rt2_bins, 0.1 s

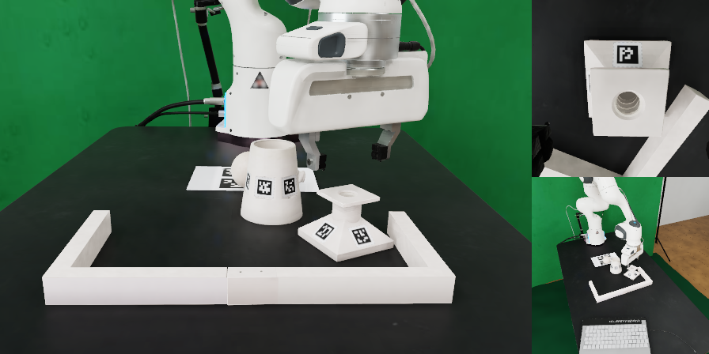R 519 87 111, 0 0 -100, -43 90 0, 79. Camera 1092 -43 265, -95 5 -30, 5 100 2

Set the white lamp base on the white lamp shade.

0 128 128 123 128 128 128 0
